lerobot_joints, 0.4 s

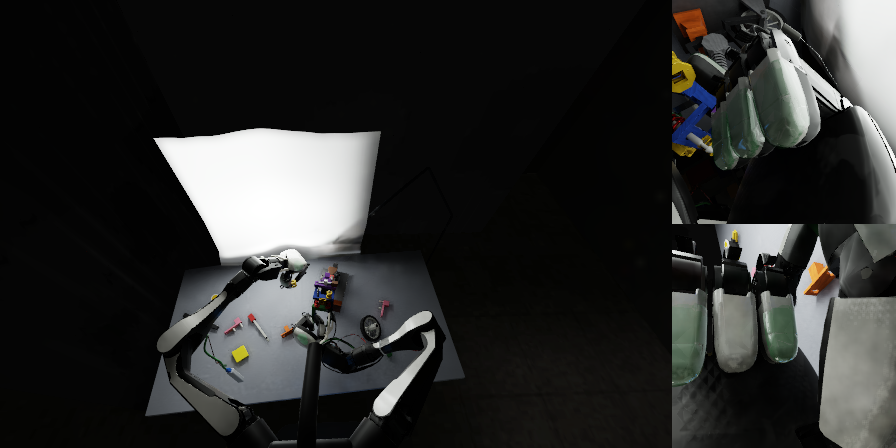R joints -42 -81 34 44 43 155, 344 33 128, 57 -3 -82, -11 -99 -4, 9, tips 44 87 62, 47 56 70, 19 76 -1, 32 72 -13, 47 73 -29. L joints -10 -64 67 -5 48 76, 445 107 224, -36 -14 -92, 75 -63 -19, 18, tips 15 -93 65, 20 -51 71, 9 -76 -4, 27 -74 -14, 44 -77 -30. Camera -43 -41 1200, 63 -2 -78, -2 -100 1
{"right_j1.pos": -42.0, "right_j2.pos": -80.5, "right_j3.pos": 33.9, "right_j4.pos": 43.5, "right_j5.pos": 42.5, "right_j6.pos": 154.7, "right_grip.pos": 9, "right_thumb_x.pos": 44.0, "right_thumb_y.pos": 87.0, "right_thumb_z.pos": 62.0, "right_index_x.pos": 47.3, "right_index_y.pos": 56.2, "right_index_z.pos": 69.5, "right_middle_x.pos": 19.3, "right_middle_y.pos": 76.0, "right_middle_z.pos": -1.1, "right_ring_x.pos": 32.0, "right_ring_y.pos": 72.2, "right_ring_z.pos": -13.0, "right_little_x.pos": 46.6, "right_little_y.pos": 72.7, "right_little_z.pos": -28.7, "left_j1.pos": -9.8, "left_j2.pos": -63.5, "left_j3.pos": 67.2, "left_j4.pos": -5.3, "left_j5.pos": 47.8, "left_j6.pos": 75.8, "left_grip.pos": 19, "left_thumb_x.pos": 15.2, "left_thumb_y.pos": -92.6, "left_thumb_z.pos": 64.7, "left_index_x.pos": 19.7, "left_index_y.pos": -50.9, "left_index_z.pos": 70.8, "left_middle_x.pos": 9.0, "left_middle_y.pos": -75.9, "left_middle_z.pos": -4.3, "left_ring_x.pos": 27.2, "left_ring_y.pos": -74.2, "left_ring_z.pos": -14.1, "left_little_x.pos": 44.4, "left_little_y.pos": -77.1, "left_little_z.pos": -29.7}

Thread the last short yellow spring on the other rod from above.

{"right_j1.pos": -42.0, "right_j2.pos": -80.5, "right_j3.pos": 33.9, "right_j4.pos": 43.5, "right_j5.pos": 42.5, "right_j6.pos": 154.7, "right_grip.pos": 0, "right_thumb_x.pos": 44.1, "right_thumb_y.pos": 87.4, "right_thumb_z.pos": 62.0, "right_index_x.pos": 47.3, "right_index_y.pos": 56.2, "right_index_z.pos": 69.5, "right_middle_x.pos": 19.2, "right_middle_y.pos": 76.0, "right_middle_z.pos": -1.2, "right_ring_x.pos": 32.0, "right_ring_y.pos": 72.2, "right_ring_z.pos": -13.0, "right_little_x.pos": 46.6, "right_little_y.pos": 72.7, "right_little_z.pos": -28.7, "left_j1.pos": -19.3, "left_j2.pos": -85.3, "left_j3.pos": 79.1, "left_j4.pos": -8.2, "left_j5.pos": 64.9, "left_j6.pos": 78.3, "left_grip.pos": 0, "left_thumb_x.pos": 15.2, "left_thumb_y.pos": -92.7, "left_thumb_z.pos": 64.7, "left_index_x.pos": 19.7, "left_index_y.pos": -50.9, "left_index_z.pos": 70.8, "left_middle_x.pos": 9.0, "left_middle_y.pos": -75.9, "left_middle_z.pos": -4.3, "left_ring_x.pos": 27.2, "left_ring_y.pos": -74.2, "left_ring_z.pos": -14.1, "left_little_x.pos": 44.4, "left_little_y.pos": -77.1, "left_little_z.pos": -29.7}
